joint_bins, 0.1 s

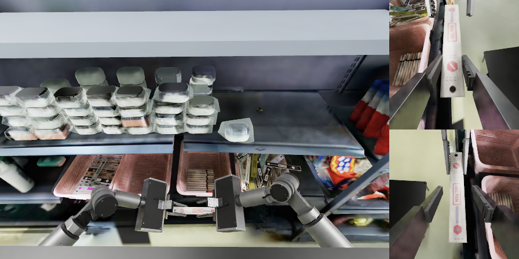R joints 121 -79 -127 -85 55 71 -59, 418 -15 190, 15 66 -73, 98 -1 19, 41. L joints -88 -86 129 -105 -34 65 62, 424 48 160, 12 -73 -67, -98 3 -21, 25. Torso joints 666. Base. Camera 141 0 871, 71 1 -70, 1 -100 0

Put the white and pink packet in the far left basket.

128 128 128 128 128 128 128 117 128 128 128 128 128 128 128 43 128 128 128 128
